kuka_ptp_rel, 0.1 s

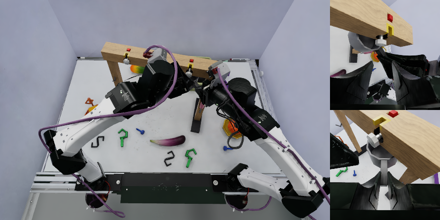R joints 37 58 70 -26 3 1, 271 -111 353, 81 54 -24, 55 -83 0, 14. L joints -60 89 109 -43 -22 -58, 255 -58 402, 76 -55 -36, -16 -69 70, 41. Camera -172 21 944, 51 -1 -86, 0 -100 1

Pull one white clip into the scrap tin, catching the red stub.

R: PTP_REL {A1 0.05, A2 0.07, A3 0.05, A4 0.09, A5 0.14, A6 -0.06}
R: GRIP(0.0)
L: PTP_REL {A1 0.13, A2 0.00, A3 -0.11, A4 0.16, A5 0.14, A6 -0.03}
L: GRIP(39.7)
